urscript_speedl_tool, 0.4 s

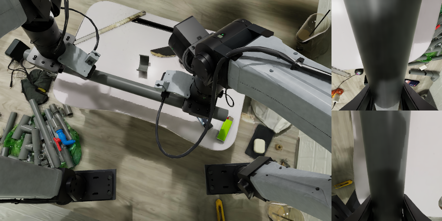R 89 474 123, -1 100 -7, 31 7 95, 33. L -274 479 239, -27 96 1, -31 -7 -95, 33. Camera 569, 2 97 23, 100 -2 0

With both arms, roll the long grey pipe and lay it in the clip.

speedl(in_tool([-0.010, 0.086, 0.003, -0.61, 0.02, -0.12]), a=5) # right
rq_move(198) # right
speedl(in_tool([0.010, -0.043, -0.005, 0.56, -0.03, -0.28]), a=5) # left
rq_move(196) # left
